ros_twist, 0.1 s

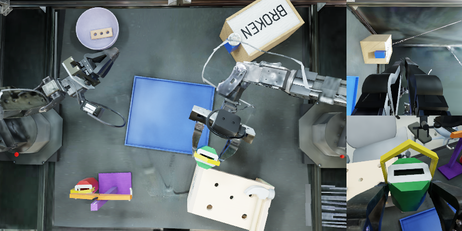R -58 -66 212, -88 35 -32, 38 93 -2, 50. L 196 157 220, 52 -85 0, 1 0 100, 0. Camera 0 -8 853, 7 3 -100, 1 -100 -3

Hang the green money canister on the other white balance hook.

right_twist: {linear: {x: -0.030, y: 0.150, z: 0.005}, angular: {x: 0.02, y: 0.03, z: 0.12}}
right_gripper: {position: 0.039}
left_twist: {linear: {x: 0.000, y: 0.000, z: 0.000}, angular: {x: 0.00, y: 0.00, z: 0.00}}
left_gripper: {position: 0.000}
